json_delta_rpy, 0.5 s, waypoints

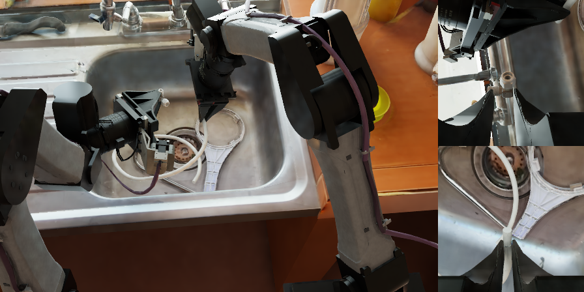R 399 -6 -57, 13 29 -95, 16 -95 -27, 7. L 385 79 22, 52 -80 -29, -28 16 -95, 18. Camera -117 4 701, 50 -4 -87, -8 -100 0

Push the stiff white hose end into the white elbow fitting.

{"right": {"position": {"x": -10.0, "y": 6.7, "z": 50.6}, "rotation": {"roll": 8.3, "pitch": -2.3, "yaw": 10.4}, "grip": 0.00}, "left": {"position": {"x": 25.1, "y": -33.1, "z": -10.4}, "rotation": {"roll": -2.7, "pitch": -4.9, "yaw": -8.7}, "grip": 0.00}}
